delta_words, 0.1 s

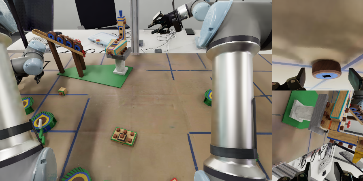R 90 337 925, -87 49 11, -50 -85 -16, 43. L -715 567 672, -68 70 -21, 28 -1 -96, 74. Camera 587, 0 67 75, 100 1 0

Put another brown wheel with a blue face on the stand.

R right 0 open 1 L left 4 down 3 near 1 tipaway 0 close 40
